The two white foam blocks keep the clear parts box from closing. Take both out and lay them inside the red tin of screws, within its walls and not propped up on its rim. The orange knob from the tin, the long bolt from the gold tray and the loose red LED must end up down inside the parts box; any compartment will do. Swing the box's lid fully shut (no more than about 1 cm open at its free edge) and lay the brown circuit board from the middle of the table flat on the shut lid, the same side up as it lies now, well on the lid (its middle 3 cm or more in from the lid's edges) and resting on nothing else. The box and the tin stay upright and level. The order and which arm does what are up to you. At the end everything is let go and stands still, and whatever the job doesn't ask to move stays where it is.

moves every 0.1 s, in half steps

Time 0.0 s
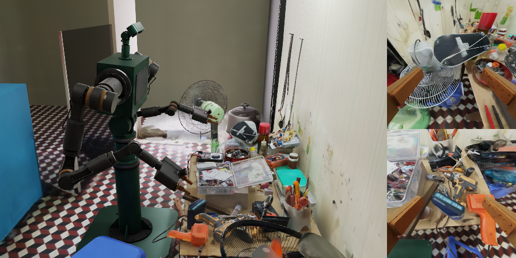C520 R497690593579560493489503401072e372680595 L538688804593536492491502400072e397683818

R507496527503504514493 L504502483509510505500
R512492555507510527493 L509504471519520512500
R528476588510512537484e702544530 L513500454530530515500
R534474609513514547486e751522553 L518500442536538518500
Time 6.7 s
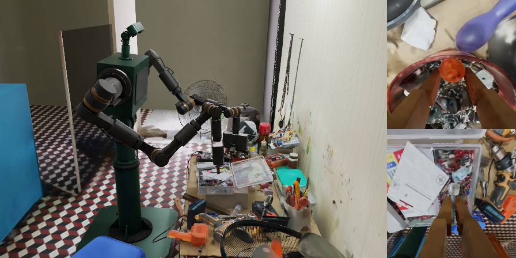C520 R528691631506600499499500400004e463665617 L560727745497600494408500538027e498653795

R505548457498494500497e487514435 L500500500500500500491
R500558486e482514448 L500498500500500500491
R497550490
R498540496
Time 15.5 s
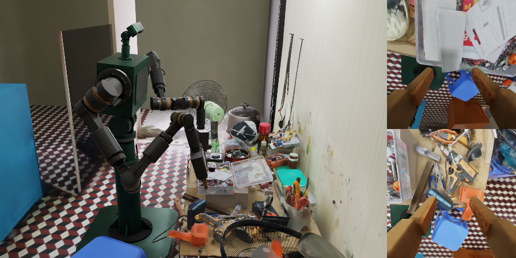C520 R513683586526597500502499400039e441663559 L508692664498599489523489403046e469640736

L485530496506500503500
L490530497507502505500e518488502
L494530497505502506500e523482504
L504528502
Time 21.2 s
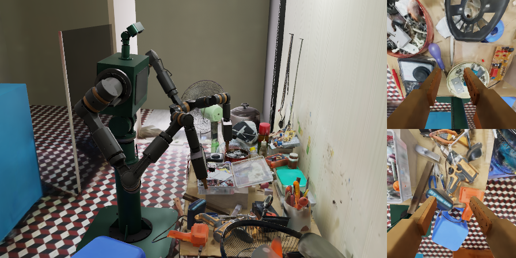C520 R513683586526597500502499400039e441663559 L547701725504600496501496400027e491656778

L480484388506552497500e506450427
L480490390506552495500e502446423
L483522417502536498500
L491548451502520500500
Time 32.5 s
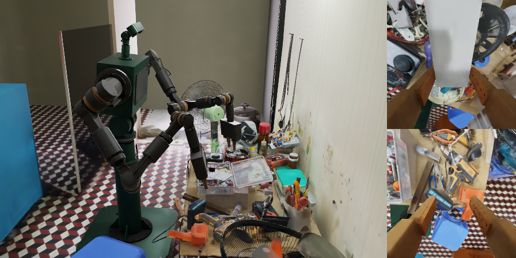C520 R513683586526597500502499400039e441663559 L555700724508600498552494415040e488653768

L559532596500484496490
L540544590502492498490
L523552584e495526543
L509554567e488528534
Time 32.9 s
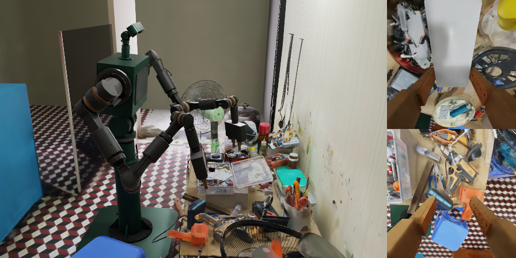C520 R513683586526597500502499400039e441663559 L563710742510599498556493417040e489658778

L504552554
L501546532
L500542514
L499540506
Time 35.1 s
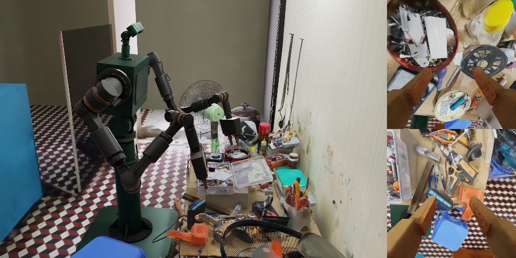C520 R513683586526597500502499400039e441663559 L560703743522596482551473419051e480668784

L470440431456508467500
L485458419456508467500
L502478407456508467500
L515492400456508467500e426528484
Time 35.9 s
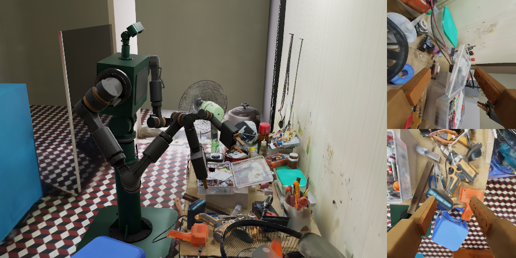C520 R513683586526597500502499400039e441663559 L565691697557532424504407463053e455681782

L532514406469506477500
L536516424482504486500
L539514431491502493500
L544518441
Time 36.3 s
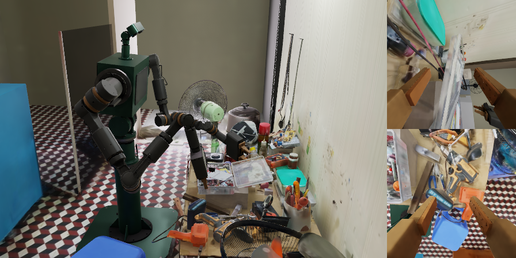C520 R513683586526597500502499400039e441663559 L573695681557517420495403475053e469675784

L538512446500500500493
L533506452502502498493
L520500476
L508496497
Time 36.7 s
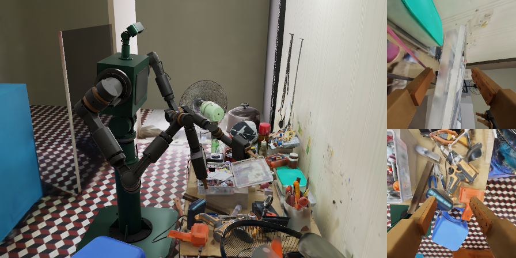C520 R513683586526597500502499400039e441663559 L578696672557517420494403475047e483666783

hold
Le493504495
Le491504493
hold
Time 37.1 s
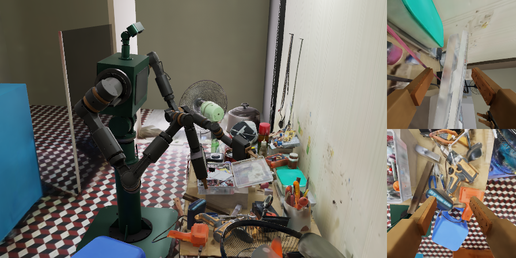C520 R513683586526597500502499400039e441663559 L579696673557517420493404474047e483666783

hold
hold
hold
hold
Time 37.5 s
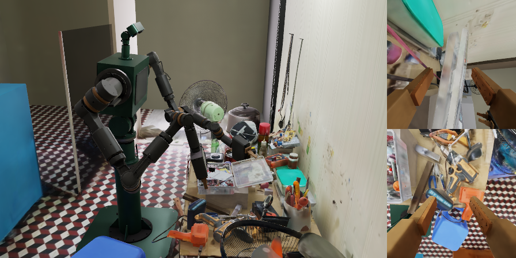C520 R513683586526597500502499400039e441663559 L579696673557517420493404474047e483666783

hold
hold
L496486498505506489500
L492472499512514479500
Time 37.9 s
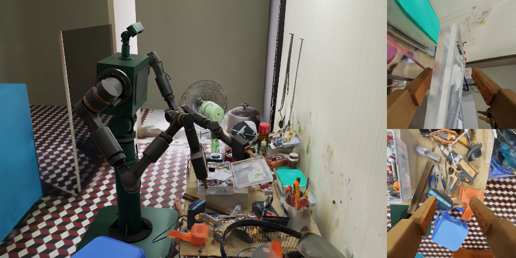C520 R513683586526597500502499400039e441663559 L578695672556517419490404473047e483666783

L490464501515518470493
L488458501516522464493
L482460502516522462495
L484458504512520464500
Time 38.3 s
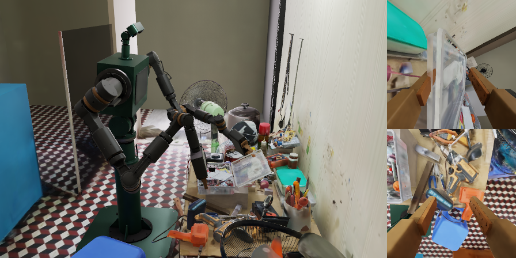C520 R513683586526597500502499400039e441663559 L575686673547514413460415465040e486665788

L478462500514520464500
L476462501514518462500
L472466501512520461494
L468468499510520461495
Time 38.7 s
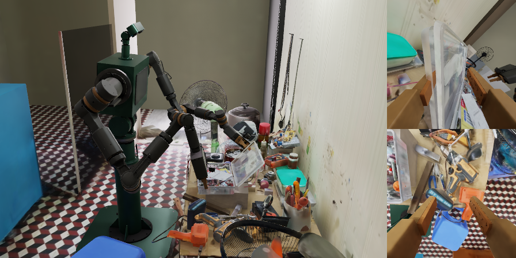C520 R513683586526597500502499400039e441663559 L567677672534510407429438467035e486666791

L466470500510518461500
L464472500510518461500
L460474500508520459500
L458478501506520459500e486512498
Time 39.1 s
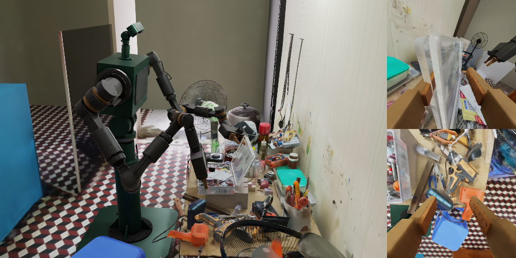C520 R513683586526597500502499400039e441663559 L559672672522508403409467476034e485667794

L456484501504516459500e480516498
L452484499504516459500
L448490500506512459500
L446492500505506455500
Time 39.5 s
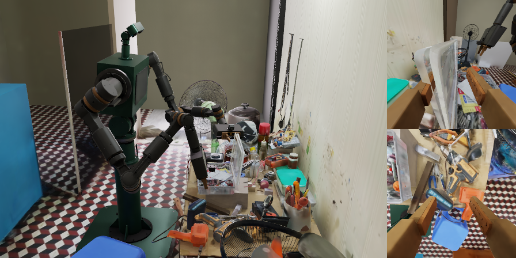C520 R513683586526597500502499400039e441663559 L548668672515505401401499485034e481670795

L444502500507504455500
L444506500507502455500
L444512500507502457500e457530513
L442516500507504457500e457528509
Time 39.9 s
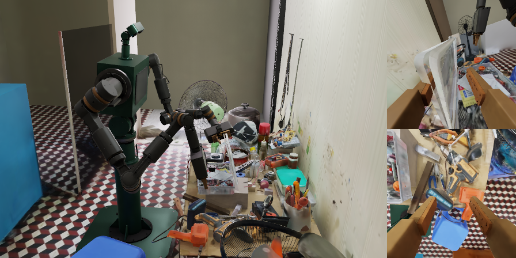C520 R513683586526597500502499400039e441663559 L536669672515505401407535488034e473676799

L444522500505504455500
L446526500507502455500
L450532499507502457500
L452536499507504457500
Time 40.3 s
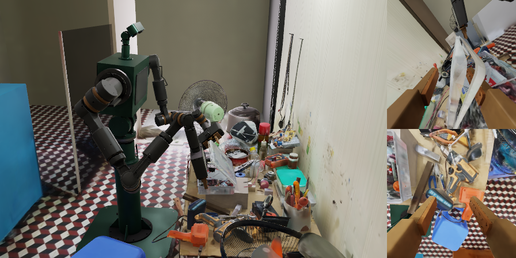C520 R513683586526597500502499400039e441663559 L526674672515505401423563491034e466680802

L456540501507502457500
L458542501507502457500
L466544500506502461500
L472540499504502465500
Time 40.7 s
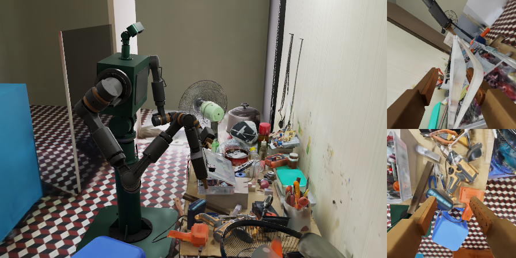C520 R513683586526597500502499400039e441663559 L517683672515504401451587496034e461683805

L476540501507502467500
L480540500507502469500e471510491
L484536500505502471500e468510487
L488532499503502475500
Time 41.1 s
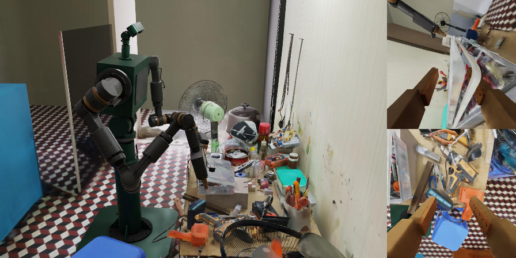C520 R513683586526597500502499400039e441663559 L513692672514505401474596501034e456684805

L494520501503500488500
L498506500
hold
hold
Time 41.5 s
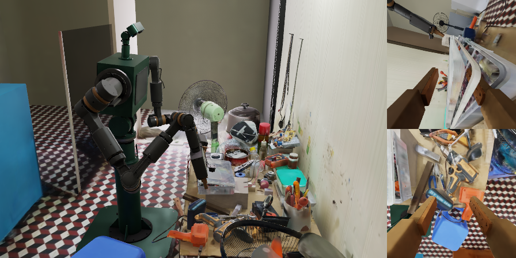C520 R513683586526597500502499400039e441663559 L513694672515505401476597502034e455685805

hold
L501498524
L501498546
L501502546499500506500
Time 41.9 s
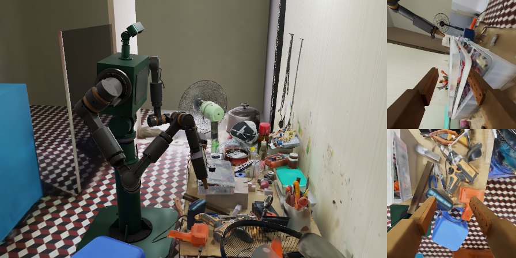C520 R513683586526597500502499400039e441663559 L512693677515505401475597501034e454685809

L502504540497500512500
L507502531495498529509
L513502525495498545509e493502509
L515502523493498547514e494500505
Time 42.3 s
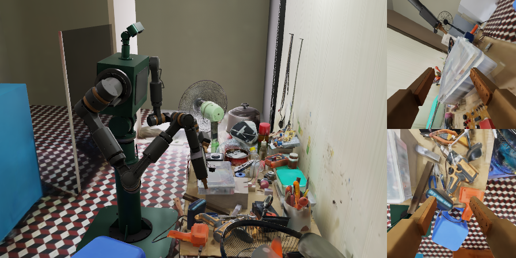C520 R513683586526597500502499400039e441663559 L514694684514505401451587497046e453685813

L517504524493496547510
L518508522503494544508
L522514522514492541500
L522518520526490535500
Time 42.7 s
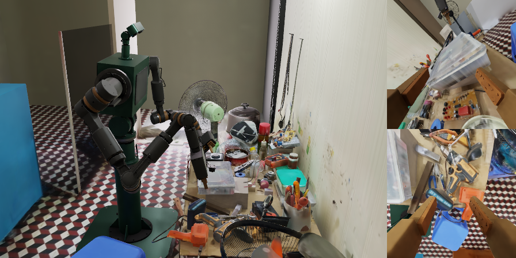C520 R513683586526597500502499400039e441663559 L519696689517516403424565497057e458683818

L526520519533490531500e498504482
L532522521536488534500e491510455
L532518517532486535500
L532516515532488533500
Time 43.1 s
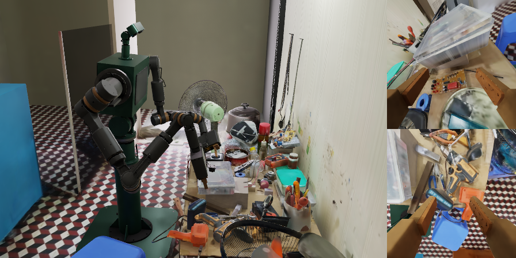C520 R513683586526597500502499400039e441663559 L524702693516547413409541505057e460682812

L532514515532488533500
L534516514534488533500
L534516514532488533500
L532516513532488533500
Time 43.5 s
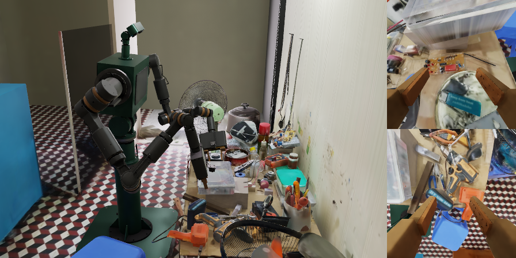C520 R513683586526597500502499400039e441663559 L530708698508571430401514504057e472677802

L527516509534490533500
L524522495520494520500
L519534486509496509500
L507522491505498506500
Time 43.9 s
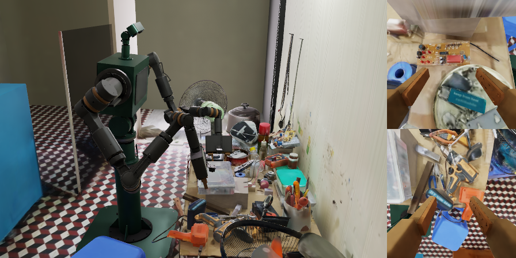C520 R513683586526597500502499400039e441663559 L534714697500581441400500500057e481670794

L502504498
hold
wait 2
L500516484
L501534468
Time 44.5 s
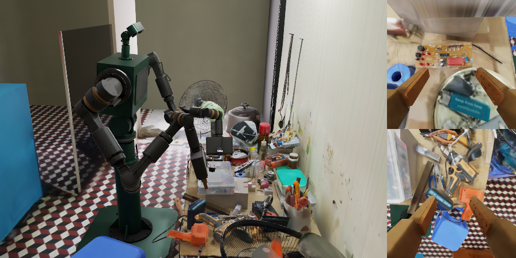C520 R513683586526597500502499400039e441663559 L535716695500581441400499500057e481670792

L499534468
L499528476
L500524480
L500524482
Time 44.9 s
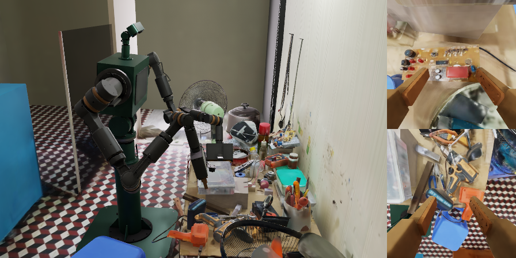C520 R513683586526597500502499400039e441663559 L535722689500581441400499500057e481669787

L499514488500500500472
L498502496500500500472
L500500500500500500481
L500500500500500500487
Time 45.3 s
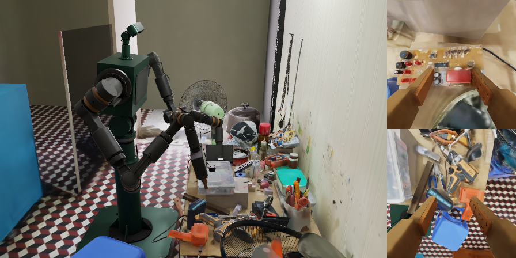C520 R513683586526597500502499400039e441663559 L535723688500581441400500500044e481669786

L500500500500500500487
L500500500500500500487
L500482496
L501466492
L501456510
L499448532
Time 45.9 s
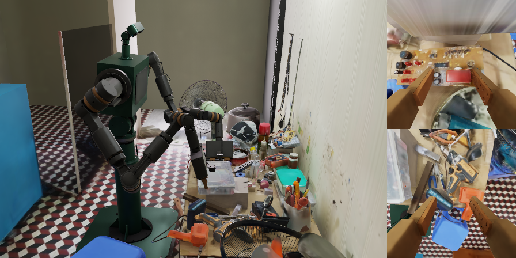C520 R513683586526597500502499400039e441663559 L534715689500581441400500500044e482668787

L501432528
L502416516
L503406506
L502400498
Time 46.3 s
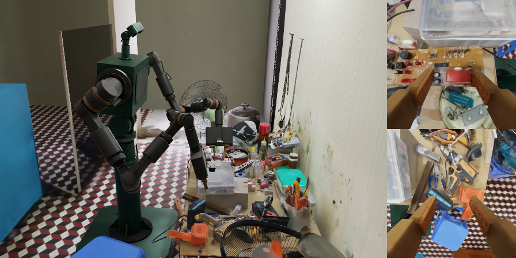C520 R513683586526597500502499400039e441663559 L534700692499581441400499500044e485666789

L492420467
L485442439
L475472420
L472496412e485486431
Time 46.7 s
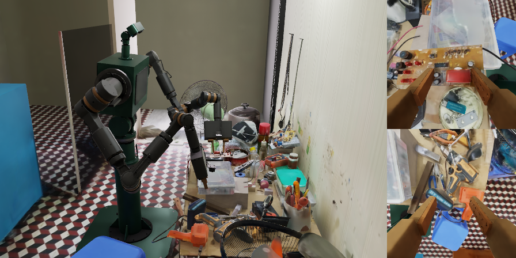C520 R513683586526597500502499400039e441663559 L531688680500581441400500499044e488660779

L470504411
L470504409
L473506418
L476508428
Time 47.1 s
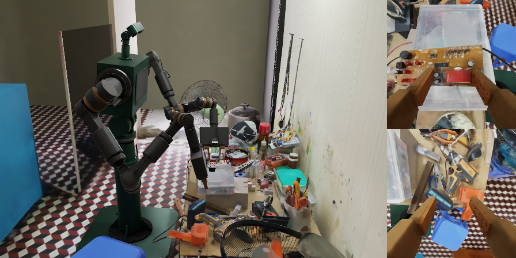C520 R513683586526597500502499400039e441663559 L525690661500581441400500500044e484656766

L483516452
L489524475e479502476
L495530488e478510486
L496534496
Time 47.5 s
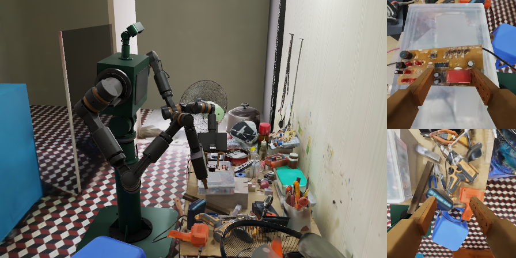C520 R513683586526597500502499400039e441663559 L523695656500581441400500500044e481656761

L500520500500498500515
L500504500500498500515
L500500500500500500509
hold
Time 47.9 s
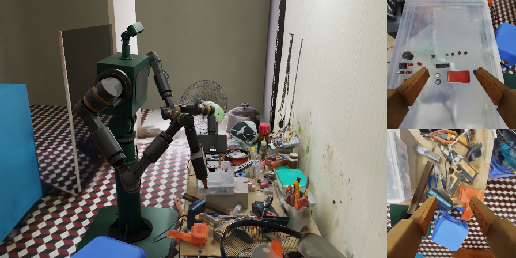C520 R513683586526597500502499400039e441663559 L523696656500581441400500499058e481657761

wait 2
L500476516
L500454534
L496446541
L493448547
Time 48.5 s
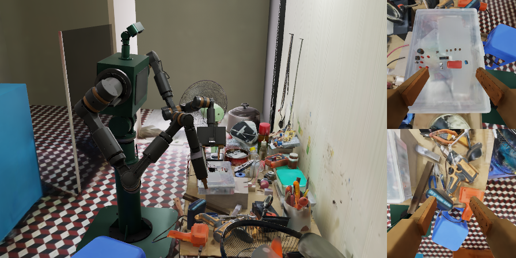C520 R513683586526597500502499400039e441663559 L522688662500581441400500499058e482658764

L486444560
L478440573
L479450563e492520523
L483460550e491514513
